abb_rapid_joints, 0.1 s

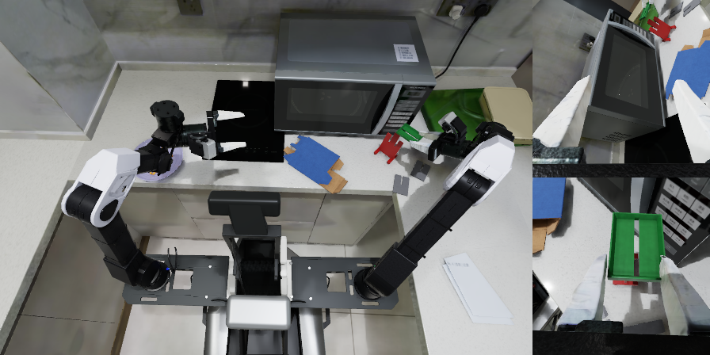R joints -40 135 -106 51 63 -79, 421 -486 161, 64 63 -44, 70 -71 1, 50. L joints -20 104 -52 -44 -57 66, 329 67 294, 23 -97 -12, -47 0 -88, 77. Camera -147 -36 888, 49 3 -87, 4 -100 -2
T_ROB_R: MoveAbsJ [-40.4,134.9,-105.7,51.0,62.7,-78.6], vmax, fine, tool0;
T_ROB_R: g_MoveTo 50.4;
T_ROB_L: MoveAbsJ [-19.6,103.8,-52.3,-44.1,-57.1,66.2], vmax, fine, tool0;
T_ROB_L: g_MoveTo 76.9;

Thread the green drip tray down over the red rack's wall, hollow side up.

T_ROB_R: MoveAbsJ [-37.8,131.8,-98.8,40.4,61.5,-71.5], vmax, fine, tool0;
T_ROB_R: g_MoveTo 40.2;
T_ROB_L: g_MoveTo 77.1;
